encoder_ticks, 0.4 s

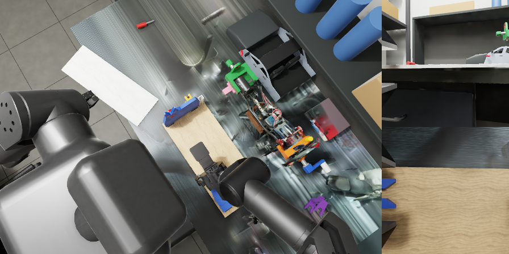R joints -86 -27 123 -122 -82 49 -19, 225 -44 48, 0 21 -98, 100 2 0, 70. L joints -132 166 -157 -56 -81 -24 79, 7 452 3, 99 16 -1, -1 0 -100, 45. Camera 157 -29 1026, 10 16 -98, 84 -55 0
1070,1741,3450,655,1115,2611,1831,70,548,3937,265,1407,1126,1769,2946,45

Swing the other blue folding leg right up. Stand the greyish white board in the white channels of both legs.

1101,1759,3460,695,1139,2593,1839,24,537,3938,269,1378,1134,1772,2910,0
